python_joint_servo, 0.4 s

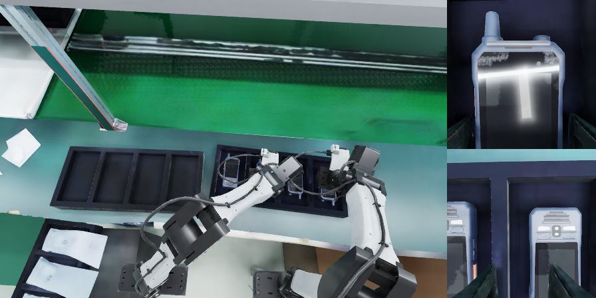R joints -24 91 62 -39 -8 -19, 337 -335 93, 41 -3 -91, -7 -100 0, 39. L joints -51 125 94 -41 -16 -44, 341 -139 30, 40 -6 -91, -8 -100 3, 69. Camera 76 11 837, 42 0 -91, 5 -100 2
right.servo_j([-0.422, 1.581, 1.088, -0.685, -0.141, -0.324])
right.gripper.move(0.039)
left.servo_j([-0.890, 2.184, 1.639, -0.710, -0.277, -0.776])
left.gripper.move(0.069)

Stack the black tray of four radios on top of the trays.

right.gripper.move(0.038)
left.servo_j([-0.903, 2.204, 1.721, -0.782, -0.316, -0.786])
